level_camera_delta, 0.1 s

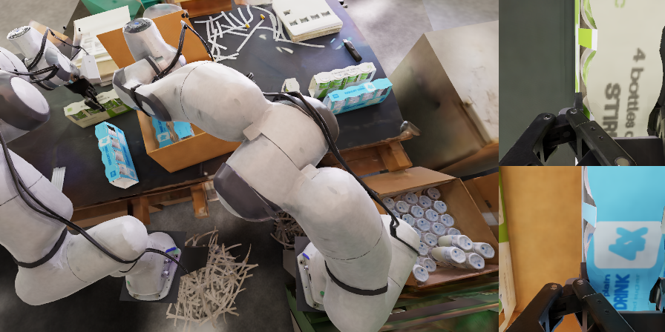R -302 672 470, -7 100 -2, -92 -8 -39, 53. L -690 755 586, 1 100 1, 43 0 -90, 57. Camera 825, -4 94 35, 100 4 0

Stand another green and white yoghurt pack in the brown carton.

R495548493497502504461 L498507499499500501460
